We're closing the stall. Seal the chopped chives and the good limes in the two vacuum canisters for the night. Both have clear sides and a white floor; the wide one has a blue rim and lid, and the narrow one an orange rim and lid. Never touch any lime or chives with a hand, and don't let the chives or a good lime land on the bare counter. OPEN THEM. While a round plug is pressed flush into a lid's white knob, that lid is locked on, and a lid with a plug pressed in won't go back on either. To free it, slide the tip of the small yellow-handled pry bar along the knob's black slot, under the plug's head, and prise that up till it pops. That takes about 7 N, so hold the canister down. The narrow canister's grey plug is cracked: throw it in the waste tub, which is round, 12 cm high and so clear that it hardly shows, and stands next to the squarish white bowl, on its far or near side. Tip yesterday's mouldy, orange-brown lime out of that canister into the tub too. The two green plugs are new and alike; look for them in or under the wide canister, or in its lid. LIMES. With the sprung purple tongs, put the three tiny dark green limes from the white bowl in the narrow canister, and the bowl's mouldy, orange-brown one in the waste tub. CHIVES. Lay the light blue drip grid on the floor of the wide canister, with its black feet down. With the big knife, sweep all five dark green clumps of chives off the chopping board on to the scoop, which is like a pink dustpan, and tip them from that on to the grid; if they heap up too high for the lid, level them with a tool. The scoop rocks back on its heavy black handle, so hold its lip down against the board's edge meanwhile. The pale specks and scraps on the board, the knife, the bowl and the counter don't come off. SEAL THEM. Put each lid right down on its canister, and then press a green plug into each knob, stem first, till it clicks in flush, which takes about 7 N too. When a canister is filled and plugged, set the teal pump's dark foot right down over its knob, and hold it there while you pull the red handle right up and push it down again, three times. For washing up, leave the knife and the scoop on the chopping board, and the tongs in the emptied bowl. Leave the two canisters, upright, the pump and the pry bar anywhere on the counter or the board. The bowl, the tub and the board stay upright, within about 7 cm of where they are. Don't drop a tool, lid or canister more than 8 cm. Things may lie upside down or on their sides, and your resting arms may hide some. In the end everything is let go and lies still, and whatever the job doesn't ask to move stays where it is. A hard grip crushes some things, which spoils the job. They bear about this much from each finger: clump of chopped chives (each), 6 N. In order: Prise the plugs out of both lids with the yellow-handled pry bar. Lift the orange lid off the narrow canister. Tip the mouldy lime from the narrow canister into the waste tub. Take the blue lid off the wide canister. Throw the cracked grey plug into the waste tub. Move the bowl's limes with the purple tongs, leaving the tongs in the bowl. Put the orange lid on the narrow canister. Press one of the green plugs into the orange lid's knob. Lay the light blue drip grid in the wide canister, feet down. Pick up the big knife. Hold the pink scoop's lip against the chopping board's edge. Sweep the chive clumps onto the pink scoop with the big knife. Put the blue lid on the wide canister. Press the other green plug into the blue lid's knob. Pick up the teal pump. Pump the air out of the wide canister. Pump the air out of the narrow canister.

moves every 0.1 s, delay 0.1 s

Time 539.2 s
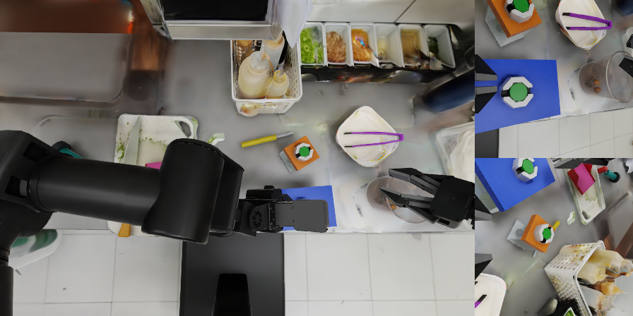C582 R586627252435565540552500585036e631550156 L533637240558581503501503400006e423583244

L486500504501502502500
L487501503
L488501503501501502500
L487502502501501502500
